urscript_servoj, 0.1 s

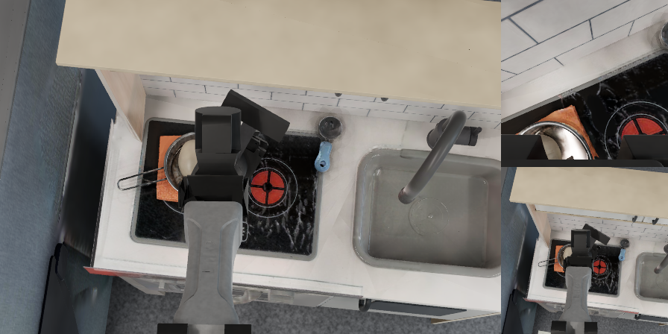R joints 5 108 70 -24 6 28, 411 40 35, 47 -6 -88, -38 -91 -14, 22. Camera 161 -30 1217, 22 2 -98, 10 -99 0
servoj([0.0880, 1.8904, 1.2240, -0.4191, 0.1003, 0.4932])
rq_move(179)

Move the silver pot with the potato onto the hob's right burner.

servoj([0.0836, 1.8913, 1.2000, -0.4008, 0.0969, 0.4898])
rq_move(180)
